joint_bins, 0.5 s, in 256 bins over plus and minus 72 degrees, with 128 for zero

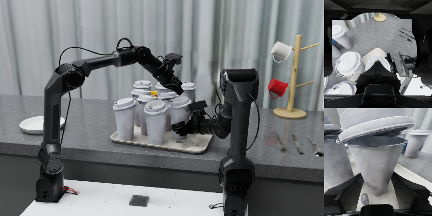R joints 16 86 -25 -46 -52 26, 317 -94 57, 63 74 -23, 76 -65 1, 68. L joints -49 99 -100 -4 45 2, 318 -83 197, 47 -56 -69, -76 -65 0, 0. Camera -910 -228 513, 94 16 -30, 17 -99 0

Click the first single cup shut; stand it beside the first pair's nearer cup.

128 127 128 128 128 128 161 128 129 130 129 127 127 0
